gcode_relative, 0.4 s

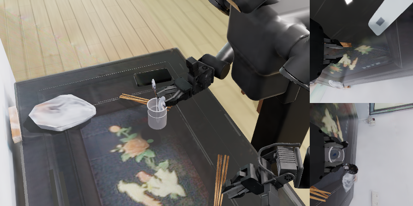R 298 -122 127, 97 23 -9, 23 -97 1, 50. L 244 321 91, 58 -28 -76, 65 -39 65, 23. Camera 666 810 1033, -25 -69 -68, -94 34 0

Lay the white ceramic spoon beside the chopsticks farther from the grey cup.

T1 G91 G1 X0.5 Y0.1 Z0.1 A0.0 B0.3 C-0.3 S0.0
T2 G91 G1 X0.0 Y0.0 Z0.0 A0.0 B0.0 C0.0 S23.9
